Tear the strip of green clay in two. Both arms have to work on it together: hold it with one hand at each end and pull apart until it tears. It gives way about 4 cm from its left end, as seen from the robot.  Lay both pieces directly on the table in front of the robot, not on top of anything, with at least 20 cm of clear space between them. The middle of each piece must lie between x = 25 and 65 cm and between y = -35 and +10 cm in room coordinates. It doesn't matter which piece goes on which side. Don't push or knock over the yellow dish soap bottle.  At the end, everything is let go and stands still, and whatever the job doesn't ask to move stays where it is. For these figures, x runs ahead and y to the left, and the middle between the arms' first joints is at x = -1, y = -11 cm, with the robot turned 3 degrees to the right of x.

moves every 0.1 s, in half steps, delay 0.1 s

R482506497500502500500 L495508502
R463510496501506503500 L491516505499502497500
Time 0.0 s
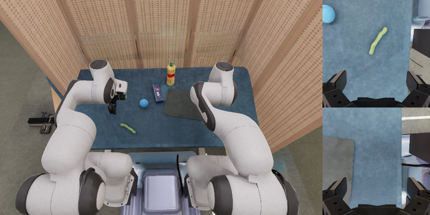C559 R562721377499600497496497400085e559634261 L436720381500600501499501400085e435635262

R436520492502510505494 L484528507500504496494
R412528489504514506494 L478540511498506493494
R413532487504514506495 L477544510498506493495
R408534483504514506500 L477548510498508493500
R408536483504516506500 L476550512498508493500
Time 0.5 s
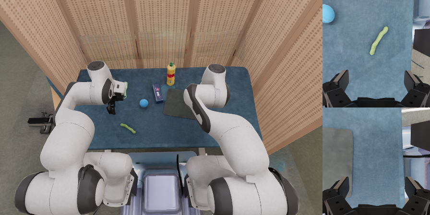C559 R550724377496600499490498401078e559634261 L434724382503600500497501400079e434634264

R404536481504516506500 L476552512498508493500
R425530483504514506500 L481542510498508493500
R425530483504514506494 L481544510498508493494
R420532484503516508494 L481544510498508493494
R410536484503516508500 L480550512499508491495
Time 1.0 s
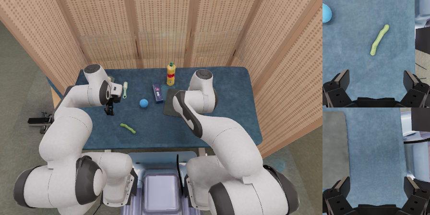C559 R535729375492600501482500402072e559634260 L430730383506600500493500400072e433632269

R427532484502514505500 L484542509498506493500
R424536485502514505500 L486544509497506492500
R421540488502516505500 L487546510497506490500
R410544488502516507500 L487552512497508490500
R427540488500514504500 L490544509499506491500
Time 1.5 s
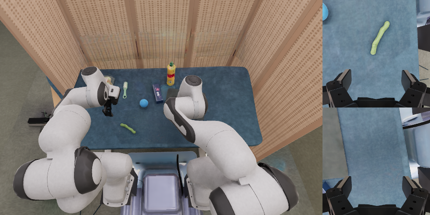C559 R521733373489599505474502403072e559634261 L427736385509600498490499401072e432630274

R425542489500514506494 L493546508499506491494
R420542490500516506494 L494548509500506489494
R409546490502516507495 L494552510500508489495
R425540488500512506500 L497544507499506491500
R423544487500514506500 L497548507497506490500
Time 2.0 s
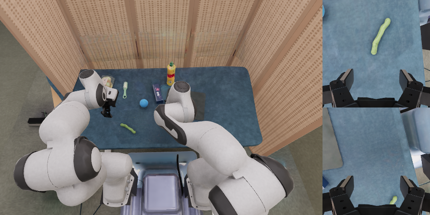C559 R507738372487599508467503405066e558632265 L424743386513599497487499401066e430629280

R420544490500516506500 L501550509498508488500
R409548490500516506500 L500554511498508488500
R425542489498512506500 L501546509499506491500
R420542490497514507494 L499548508499506491494
R414544494497516507494 L501550509499506491494
